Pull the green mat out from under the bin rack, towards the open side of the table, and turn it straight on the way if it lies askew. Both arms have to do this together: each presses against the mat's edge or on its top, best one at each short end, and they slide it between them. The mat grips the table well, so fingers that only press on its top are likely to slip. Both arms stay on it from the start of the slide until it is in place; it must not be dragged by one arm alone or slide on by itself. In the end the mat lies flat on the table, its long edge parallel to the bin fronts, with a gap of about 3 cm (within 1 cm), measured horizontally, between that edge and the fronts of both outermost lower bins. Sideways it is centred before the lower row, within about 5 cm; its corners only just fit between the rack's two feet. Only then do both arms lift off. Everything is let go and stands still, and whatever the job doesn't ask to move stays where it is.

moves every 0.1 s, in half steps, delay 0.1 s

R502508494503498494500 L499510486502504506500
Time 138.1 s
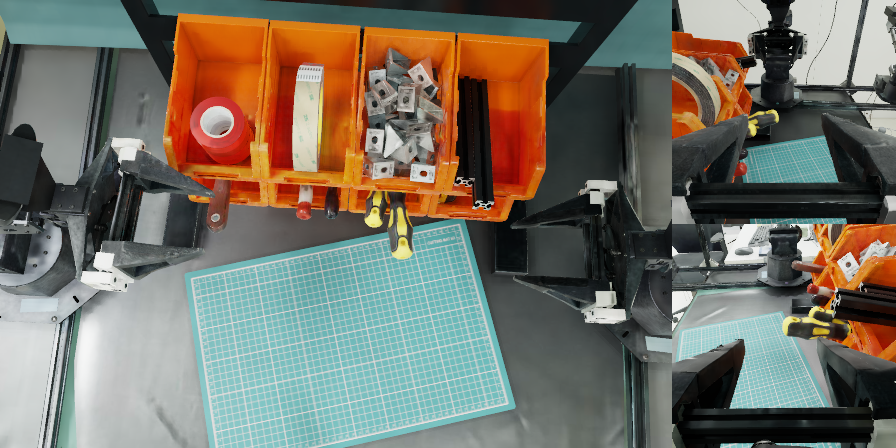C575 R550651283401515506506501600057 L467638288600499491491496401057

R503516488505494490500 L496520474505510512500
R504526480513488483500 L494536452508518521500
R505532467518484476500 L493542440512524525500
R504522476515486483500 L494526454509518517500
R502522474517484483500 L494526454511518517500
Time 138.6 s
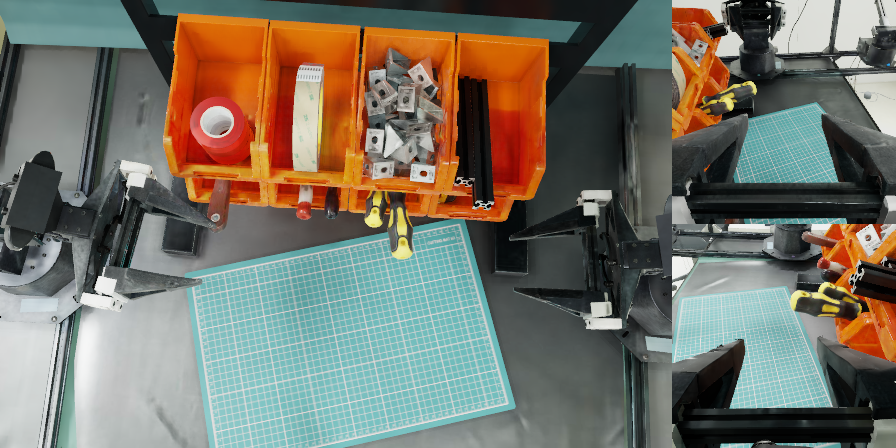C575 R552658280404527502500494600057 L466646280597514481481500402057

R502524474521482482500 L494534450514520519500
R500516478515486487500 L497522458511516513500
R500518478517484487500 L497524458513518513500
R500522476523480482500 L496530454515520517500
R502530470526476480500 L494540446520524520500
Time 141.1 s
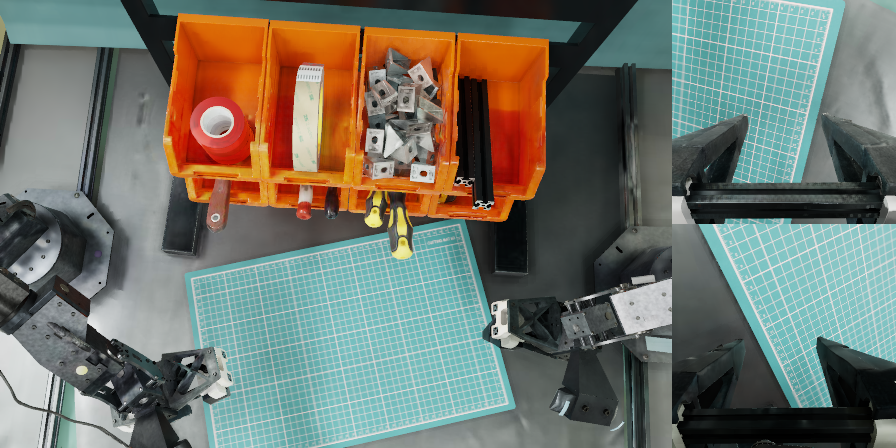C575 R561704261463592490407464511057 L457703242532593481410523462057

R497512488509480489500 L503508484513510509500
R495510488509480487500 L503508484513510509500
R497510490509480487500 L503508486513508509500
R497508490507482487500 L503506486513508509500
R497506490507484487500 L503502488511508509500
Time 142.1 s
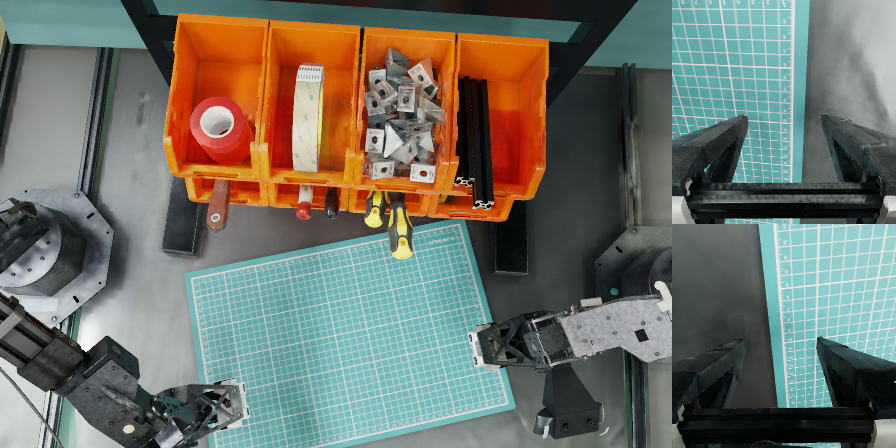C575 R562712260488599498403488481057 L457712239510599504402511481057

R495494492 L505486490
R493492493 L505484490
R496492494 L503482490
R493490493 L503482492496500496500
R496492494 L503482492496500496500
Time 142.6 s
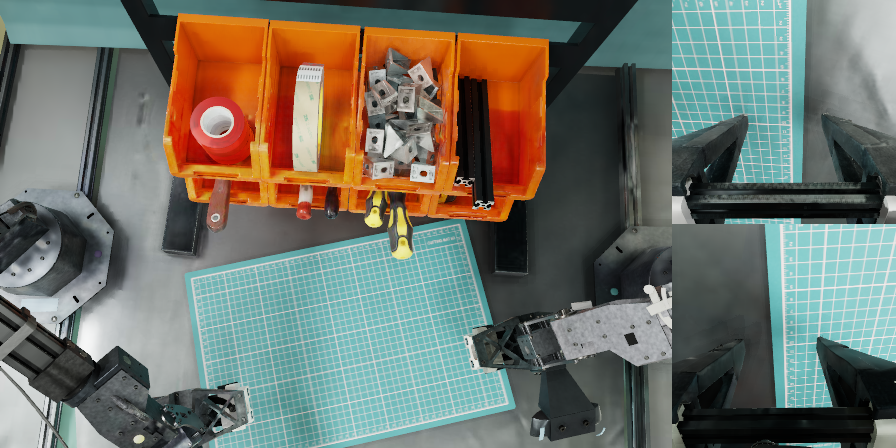C575 R562712259490600498403490480057 L457713239508600506402509482057

R496492494 L503484494
R498494496 L503484494496500496500
R498494498 L504488496
R498496498 L502494498
hold
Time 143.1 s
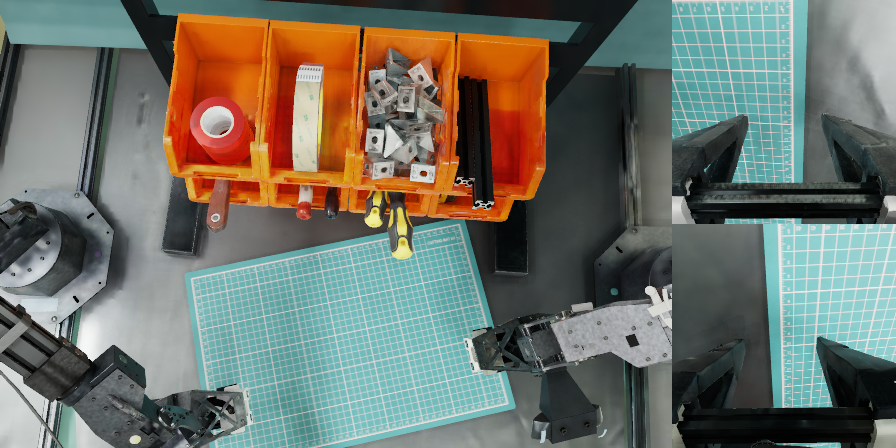C575 R562712259490599498403490479057 L457711238509599504402510481057

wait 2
R494508498 L500508502
R492518499 L498516504
R492520501 L497520508
R496522500 L495524510
R496522500 L495526512
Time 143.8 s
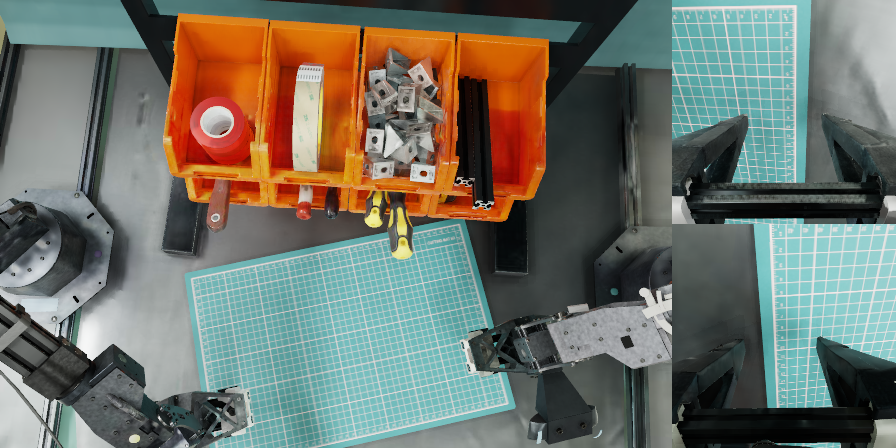C575 R560713258489599497403488479057 L458711237511599502402511482057

R494522502 L495530514
R494518500 L495530514
R494518502 L495530516504498504500
R496518502 L495532514504498504500
R500516504 L495528514504498504500
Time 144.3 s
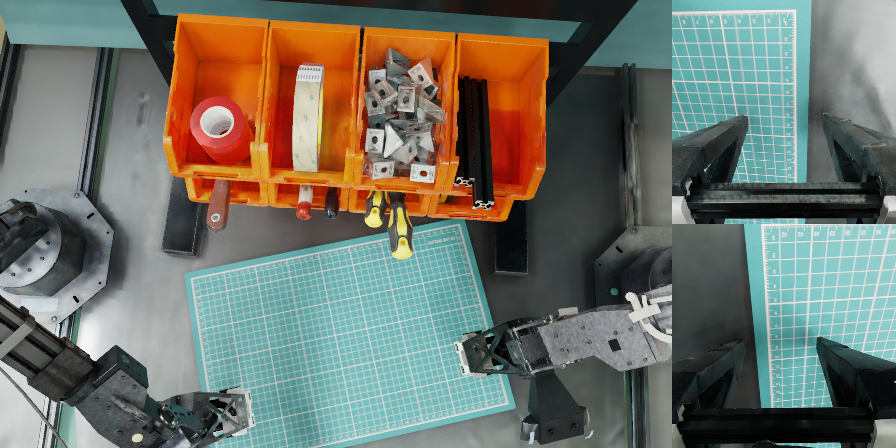C575 R559716258489599497403488479057 L458713237512599501402512482057

R500510504 L495522514504498504500
R502508504 L493520515504498506500
R502508504 L493518515504498506500
R500508504 L493518517506498505500
R502506504 L493518517506498503500
R500504504 L495514514
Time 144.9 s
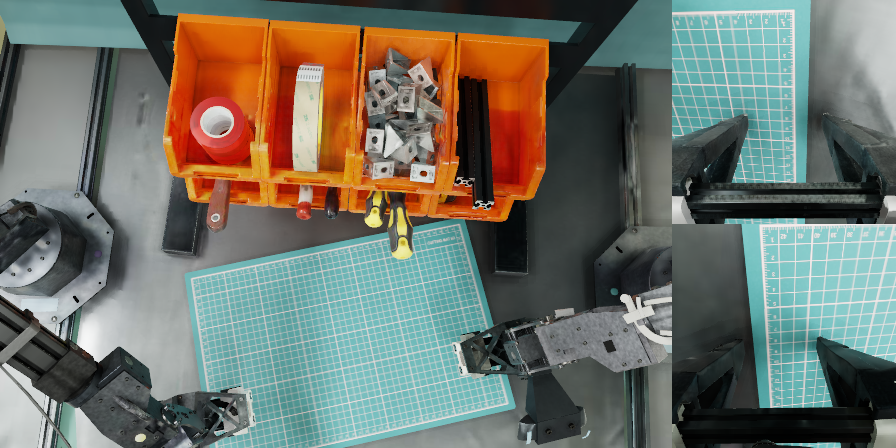C575 R559717258489599497403489479057 L458715237511599502402511482057

R500502504 L497508508
R502502504 L498504504
R500502502
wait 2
R500502502500500500495 L504498498498500500492
R500504502500500500495 L509496493498500498492
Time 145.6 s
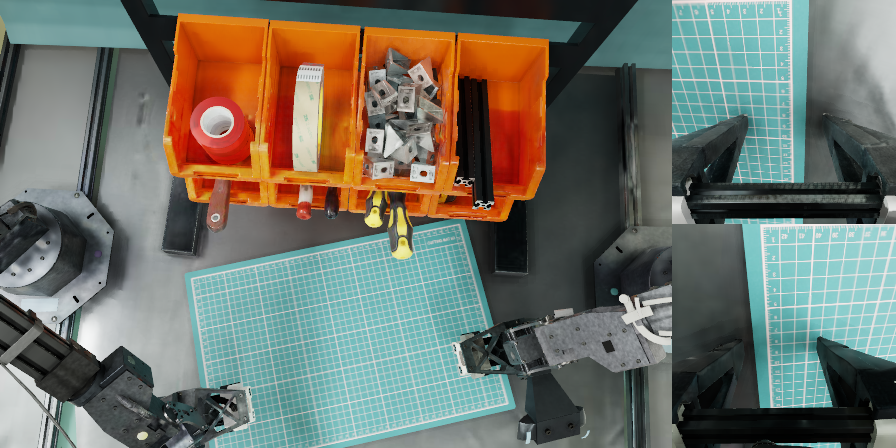C575 R559718258489599497403489479055 L457716239510599504402510482054

R500504502500500500491 L507496493498500498488
R502502502500500500493 L507496493498500498492
R502504502500500500492 L507496491498500498488
R502502500500500500495 L507496491498500498492
R498500500 L514496495498500496495
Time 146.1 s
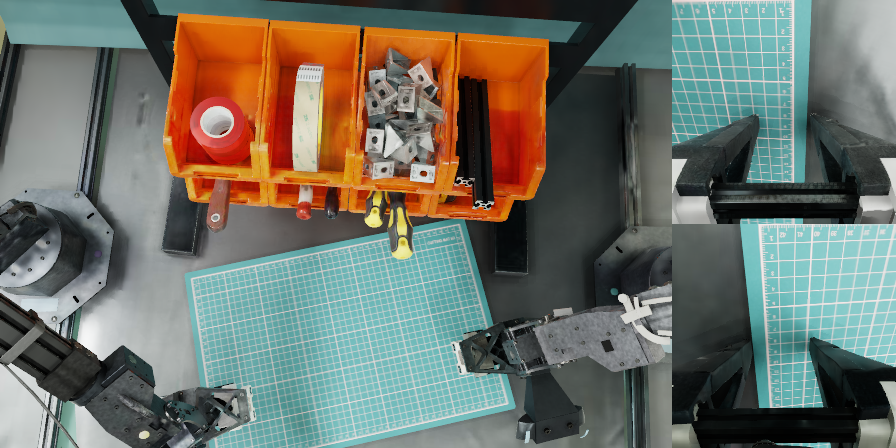C575 R559718258489599497403489479044 L457717239510599504402510481035

R494500498500500502500 L518494499
R488498497498500504495 L524494502498498494500
R486496497498500504495 L529494506498496494500
R482494495498500506500 L533494507498496494500
R482494495499500508500 L535494507498496494500
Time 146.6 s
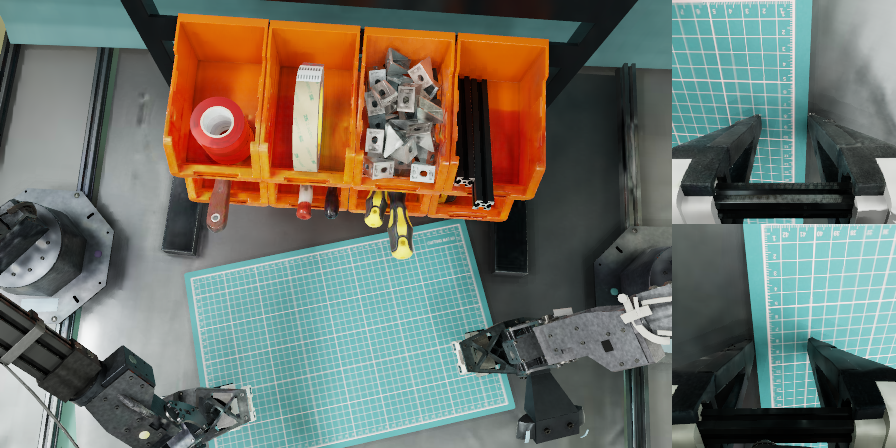C575 R559718258490599497403489479042 L457717239510599504402510481035

R478494496497500508495 L539492509497496492495
R473492494497500510500 L543492513497494492495
R469490494497500510506 L549490516497494490500
R469492494497500510500 L549490516497494490506
R469490492497500510500 L549490516497494490500
R469490494497498512500 L549490516497494490500
R471490494497500510500 L549490516497494490500
R469490494497500512500 L549490516497494490500
R469490494497500512500 L549490516497494490500
R469492494497500510500 L549490516497494490500
R469490494497500512500 L549490516497494490500
R469490494497500512500 L549490516497494490500
R457470487495498516500 L564474521497494486500
R444452480494496523500 L576458526495492482500
R446458474496498520500 L569460529495494484500
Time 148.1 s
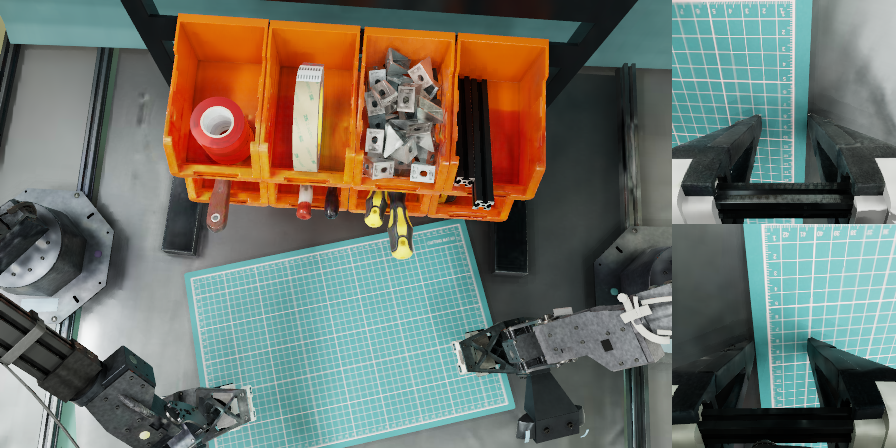C575 R559718258490599497403490479041 L458717239509599504402510481035

R447464466495502518500 L557468533497498486500
R442464455494506521500 L551468530497502486500
R437466447492510521500 L546468528497504484500
R435466443492512521500 L542468525495506484500
R433466443494512521500 L540468519495508484500
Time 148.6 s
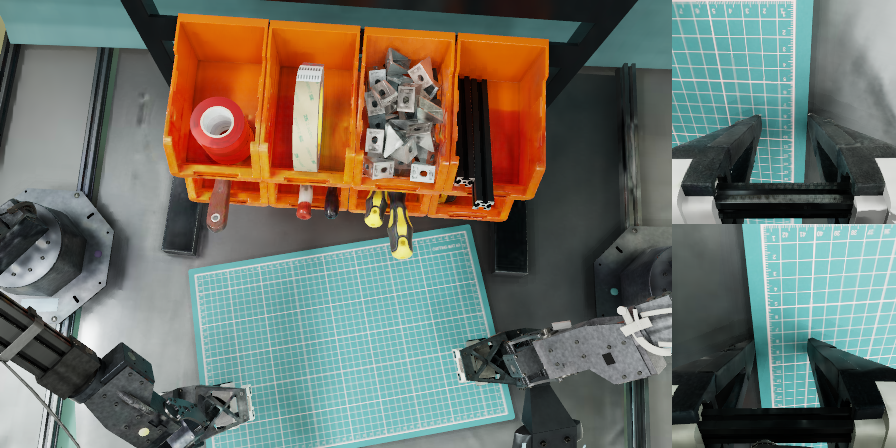C575 R559717253491600498401491486041 L456716240509600504401509486035

R431464443494510521500 L541466513495508482500
R431464443494508521500 L541466507493508483500
R431464447492510521500 L545466506493508483500
R433466447491510519500 L547468506493508483500
R434466451493514519500 L547466514493510483500
